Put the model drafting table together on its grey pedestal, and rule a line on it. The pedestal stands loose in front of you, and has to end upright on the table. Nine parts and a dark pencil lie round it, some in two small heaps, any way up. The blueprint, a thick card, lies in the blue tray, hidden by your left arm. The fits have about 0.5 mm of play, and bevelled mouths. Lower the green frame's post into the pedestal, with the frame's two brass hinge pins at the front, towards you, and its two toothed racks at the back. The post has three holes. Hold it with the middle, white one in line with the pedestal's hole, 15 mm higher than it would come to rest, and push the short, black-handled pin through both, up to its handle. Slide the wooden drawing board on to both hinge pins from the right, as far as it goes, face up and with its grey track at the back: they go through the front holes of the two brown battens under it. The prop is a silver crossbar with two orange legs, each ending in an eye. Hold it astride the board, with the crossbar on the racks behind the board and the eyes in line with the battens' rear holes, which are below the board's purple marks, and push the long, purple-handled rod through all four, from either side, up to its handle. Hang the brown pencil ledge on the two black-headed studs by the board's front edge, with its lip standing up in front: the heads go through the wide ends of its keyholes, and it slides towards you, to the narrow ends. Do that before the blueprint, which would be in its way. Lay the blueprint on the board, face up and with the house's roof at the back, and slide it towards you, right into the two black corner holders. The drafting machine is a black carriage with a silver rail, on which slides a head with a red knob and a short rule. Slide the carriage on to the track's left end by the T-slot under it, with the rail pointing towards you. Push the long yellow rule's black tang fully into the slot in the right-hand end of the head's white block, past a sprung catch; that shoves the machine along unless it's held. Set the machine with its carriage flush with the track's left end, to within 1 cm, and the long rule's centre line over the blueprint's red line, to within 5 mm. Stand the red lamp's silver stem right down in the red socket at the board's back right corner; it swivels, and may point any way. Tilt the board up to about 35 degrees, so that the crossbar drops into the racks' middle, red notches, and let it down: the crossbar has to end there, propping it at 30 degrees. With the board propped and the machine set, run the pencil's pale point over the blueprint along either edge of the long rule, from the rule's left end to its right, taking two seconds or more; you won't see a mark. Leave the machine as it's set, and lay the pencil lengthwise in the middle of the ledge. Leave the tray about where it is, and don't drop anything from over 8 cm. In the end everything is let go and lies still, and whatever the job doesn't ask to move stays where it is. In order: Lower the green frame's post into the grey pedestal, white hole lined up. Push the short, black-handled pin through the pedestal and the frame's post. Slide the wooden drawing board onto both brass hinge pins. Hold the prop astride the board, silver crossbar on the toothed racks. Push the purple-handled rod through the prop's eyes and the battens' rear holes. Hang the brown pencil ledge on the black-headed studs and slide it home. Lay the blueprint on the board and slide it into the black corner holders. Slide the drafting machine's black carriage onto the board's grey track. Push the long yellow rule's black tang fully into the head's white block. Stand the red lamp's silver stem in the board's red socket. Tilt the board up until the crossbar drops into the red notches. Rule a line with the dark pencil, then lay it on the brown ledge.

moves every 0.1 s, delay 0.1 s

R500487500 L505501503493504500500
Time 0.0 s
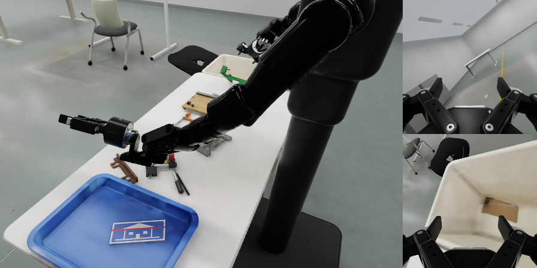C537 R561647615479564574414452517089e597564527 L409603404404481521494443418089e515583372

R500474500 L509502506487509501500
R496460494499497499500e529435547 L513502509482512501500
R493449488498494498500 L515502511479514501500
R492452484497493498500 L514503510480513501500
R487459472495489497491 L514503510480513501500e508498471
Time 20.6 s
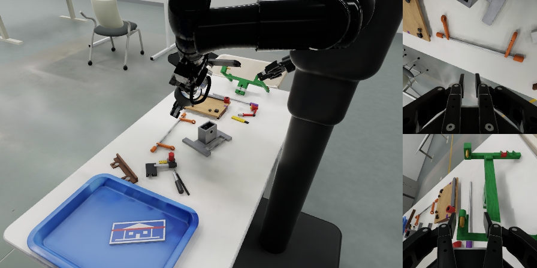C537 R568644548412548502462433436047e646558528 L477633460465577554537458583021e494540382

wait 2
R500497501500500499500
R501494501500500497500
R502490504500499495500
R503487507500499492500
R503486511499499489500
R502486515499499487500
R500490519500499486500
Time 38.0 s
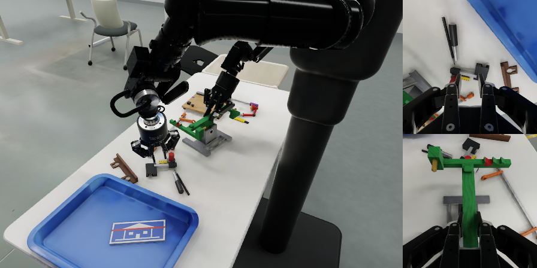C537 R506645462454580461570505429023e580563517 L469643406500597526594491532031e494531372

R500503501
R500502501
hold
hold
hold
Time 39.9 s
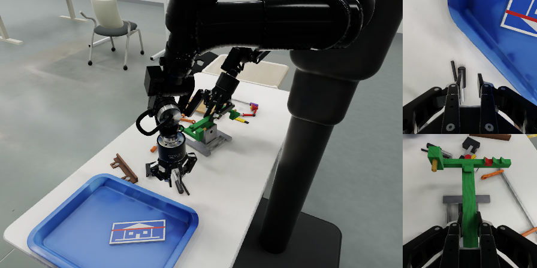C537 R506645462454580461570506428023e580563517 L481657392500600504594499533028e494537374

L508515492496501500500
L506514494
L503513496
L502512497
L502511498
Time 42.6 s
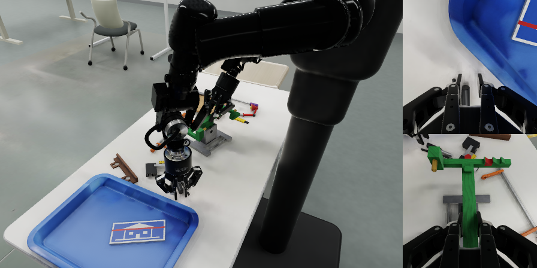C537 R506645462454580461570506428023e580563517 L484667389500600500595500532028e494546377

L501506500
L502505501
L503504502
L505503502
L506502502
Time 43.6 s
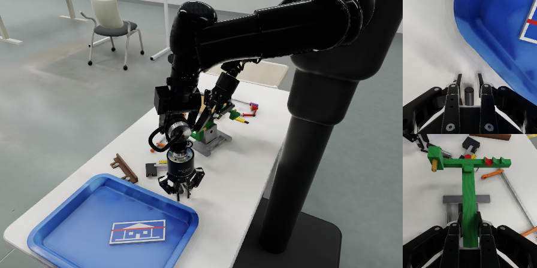C537 R506645462454580461570506428023e580563517 L486669390500600500595500532028e495547377

L508500502
L508500502
L508500503
L507499502
L503499501501500501500
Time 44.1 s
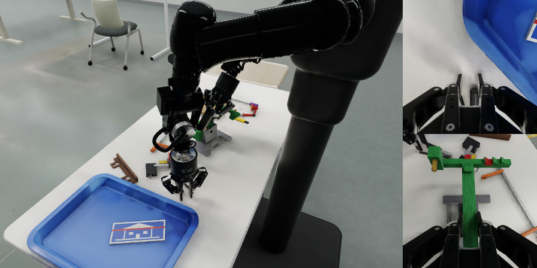C537 R506645462454580461570506428023e580563517 L489669391500600500595500532028e495547377

L499498500503500501500
L497498500503500501500
L494497498505500502500
L494497498506500502500
L493497497507500502500
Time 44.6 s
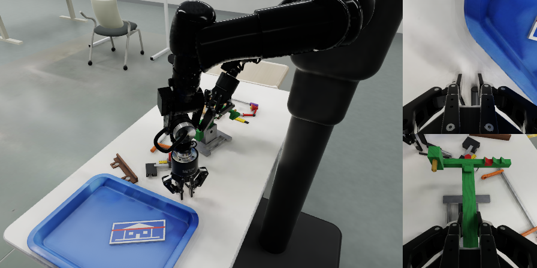C537 R506645462454580461570506428023e580563517 L488669391499600504595500532028e495546376

L494498496507500502500
L495498496507500502500
L497499497506500502500
L498499497504500501500
L500499497
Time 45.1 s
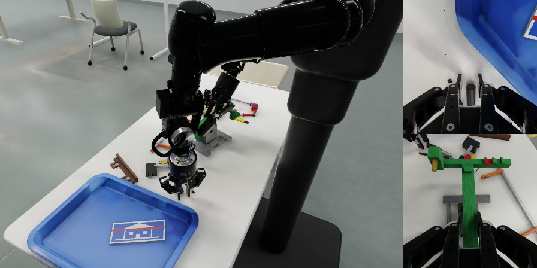C537 R506645462454580461570506428023e580563517 L486668391497599510595500532028e495546373

L500499497
L501499497
L501500498
L501500498
hold
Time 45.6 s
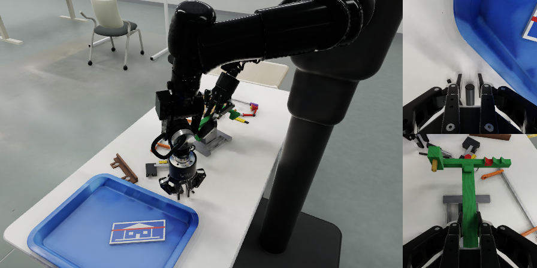C537 R506645462454580461570506428023e580563517 L486668391496599512595500532028e495546371

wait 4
L498500507503500502500
L495499513507500503500
L493499519511500504500
L492499522513500505500
L492499520511500504500
L494500517509500503500
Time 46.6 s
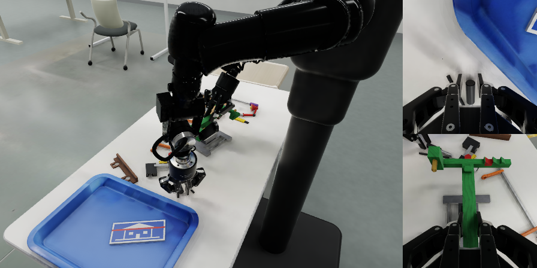C537 R506645462454580461570506428023e580563517 L485668394494598519595500532028e495546370

L495500513506500502500
L495500509504499502500
L496500506503499501472
L497500504502500501472
L497500503501500501484
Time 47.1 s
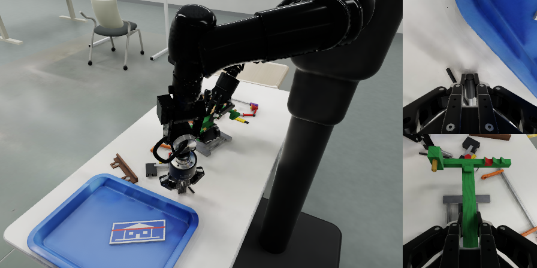C537 R506645462454580461570506428023e580563517 L485668396493597523595499532017e495547370

L498499503501500501484
L498499502501500501485
L498498502
L499497501
L500491500
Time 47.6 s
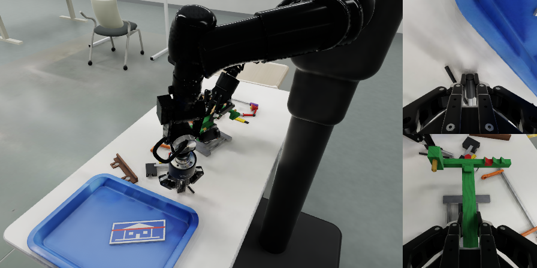C537 R506645462454580461570506428023e580563517 L484668397492597525595500532017e495546369

L501485500
L500478500
L500474499
L500479498
L500484498
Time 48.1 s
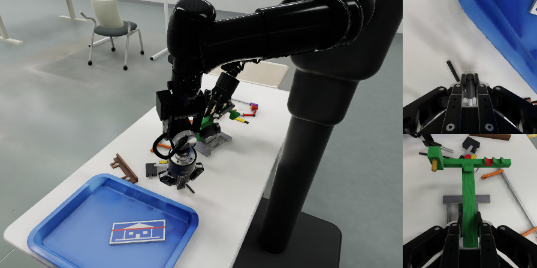C537 R506645462454580461570506428023e580563517 L484663398492596525595500532017e495543368

L500490498
L500493498
L500496498
L500497499
L500498499
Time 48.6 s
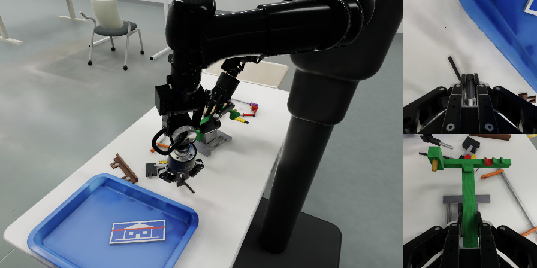C537 R506645462454580461570506428023e580563517 L484661397492596525595500532017e495540367

hold
hold
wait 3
L506493505500498499490
L511486511501497498490
L521486521502493497490
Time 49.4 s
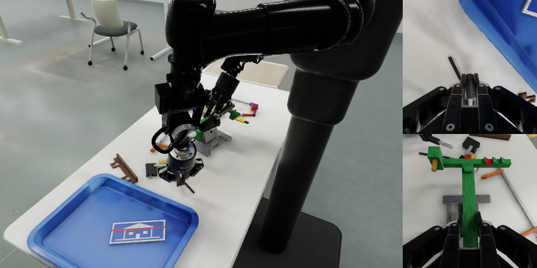C537 R506645462454580461570506428023e580563517 L485659398492597524594499533017e495539367

L529488530503491496490
L534491535504489495490
L539494539504488495490
L543495543504487494490
L545496545504487494490
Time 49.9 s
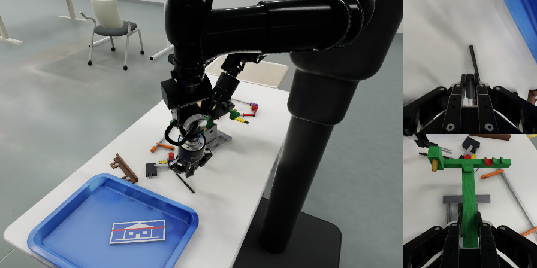C537 R506645462454580461570506428023e580563517 L494657407493596527590495543017e494539369

L538498536503489494490
L540498536503489494490
L541499538503488494490
L544499541504487494490
L537499534503489494490
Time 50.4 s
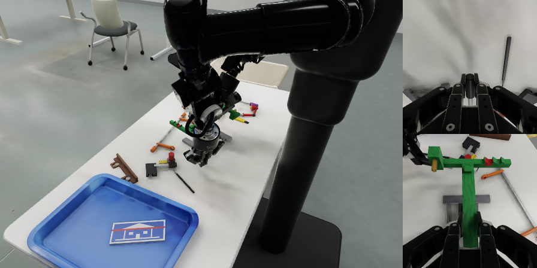C537 R506645462454580461570506428023e580563517 L504656417495596529585489552017e494542372

L539499536504489494490
L541499537504489494490
L544499541504487494490
L537499534503489495490
L537499534503489494490
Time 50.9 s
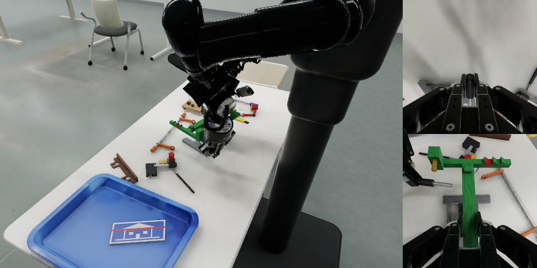C537 R506645462454580461570506428023e580563517 L514656428496595532578483560016e495547377

L535499531503490495490
L533499530503491495490
L530499528503491495490
L527499524502492496490e504509523
L521500522502494496490e503506524
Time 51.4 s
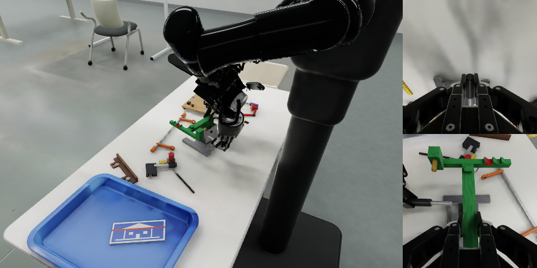C537 R506645462454580461570506428023e580563517 L523656436497594534571478567017e496551383

L515502519502495497490
L509503516501496498490
L505504514501497499490
L503504513501497499490
L502504512e502499517
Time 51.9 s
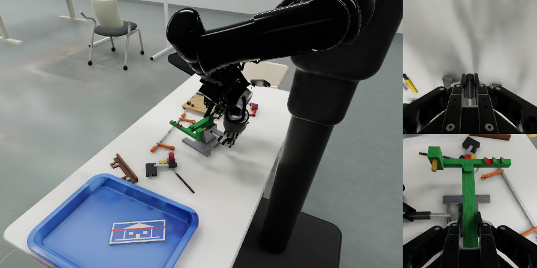C537 R506645462454580461570506428023e580563517 L526656440498594534568476569017e496553387

L502503512e502499517
L502503511
L500502508
L500502506
L500501504
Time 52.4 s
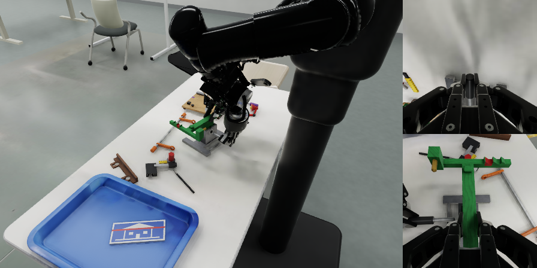C537 R506645462454580461570506428023e580563517 L527657442498594535567475570017e497553391

L500501503
L500500503
L499500502
hold
hold
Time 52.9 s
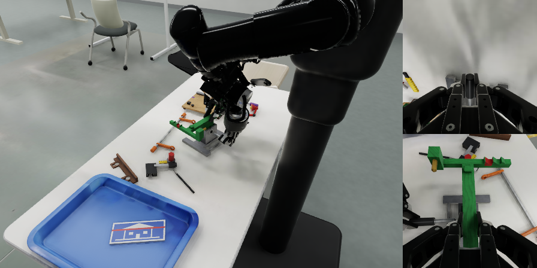C537 R506645462454580461570506428023e580563517 L527657443498594535567475570016e497553391

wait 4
L499500500
L498500501499500499490
L497500502
L497500502
L497499503
L497499504
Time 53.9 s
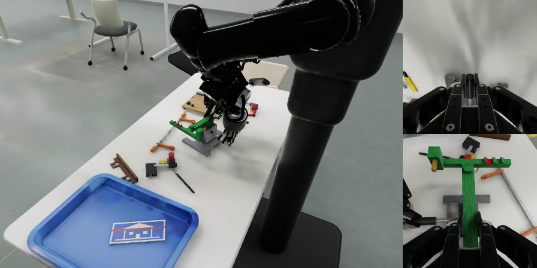C537 R506645462454580461570506428023e580563517 L526658443499594534567475570016e497552392

L497499504e500495506
L497499504e500495507
L497500504
L497500502
L497500503
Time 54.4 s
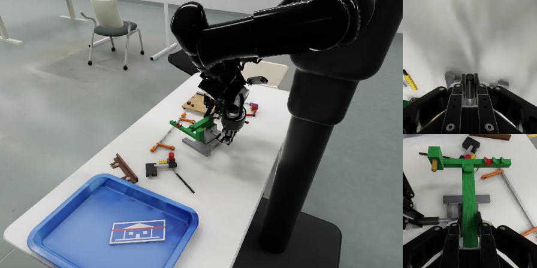C537 R506645462454580461570506428023e580563517 L525657445499594535567475570016e497551393

L497500503
L496500503
L496500503501499502490
L495499504502499502490
L494498504502499503490
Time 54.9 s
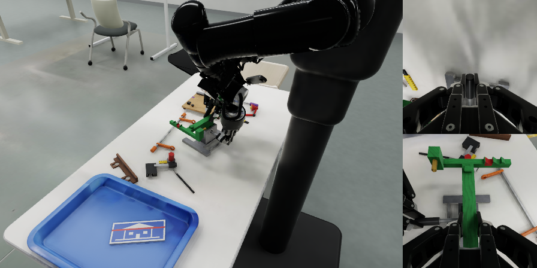C537 R506645462454580461570506428023e580563517 L525657445499594535567475570016e497551393

L494498504502499503490
R500500500500501501490 L494498504502500503490
R500500500501501502490 L495498504
R500500500501502503490 L496499504500502501490
R500501500501502503490 L497500505
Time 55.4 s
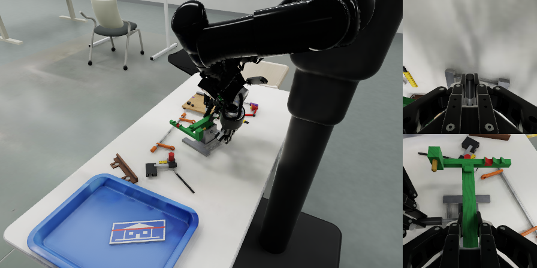C537 R506645462453580462569506428023e580563517 L524657446497593536567475570016e497551394

R500501500499501500490 L497500505499502499490
R501500500497499497490 L497500505
R502499501497497495490 L498500505
R502498502497497496490 L498500504
R501499501498499498490 L498499504
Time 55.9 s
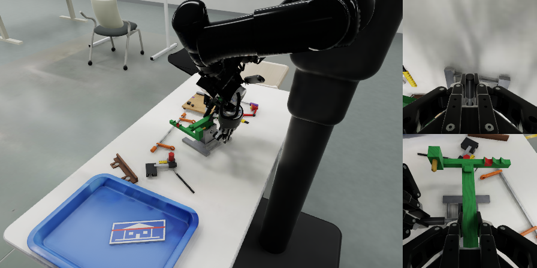C537 R506645463454580461569505428023e581563517 L522657447498594535568475569016e497551394

R499500500500501500490 L498499504501500501490
R498501500501502502490 L498498504
R496503500501503504490 L497498504
R497503500502503504490 L497498504
R497502500502503503490 L498499504
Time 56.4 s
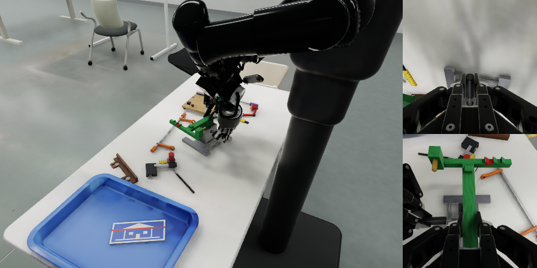C537 R506645463453579462569506428023e581563517 L522657448498593535568475569016e497550394

R500500500500500500490 L500500500500500500490
R500500500500500500490
R501499500
hold
R501499500500500500514 L500500500500500500514
R501499500500500500512 L500500500500500500511
